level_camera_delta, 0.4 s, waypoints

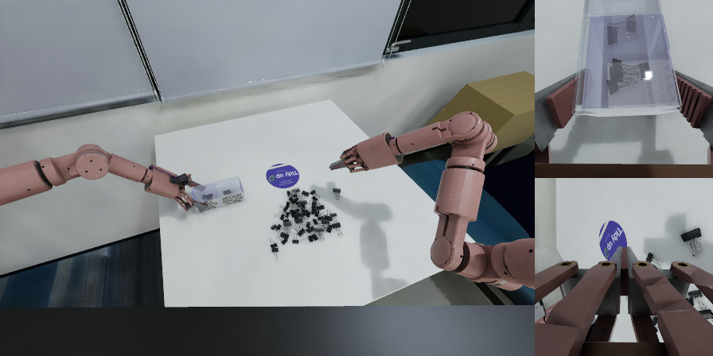R 210 526 510, -55 74 38, 62 67 -40, 0. L -216 627 462, 63 76 18, 27 0 -96, 69. Base. Camera 658, 0 75 66, 100 1 0

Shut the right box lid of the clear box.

R500500500500500500500 L500500500500499500512 B500500500
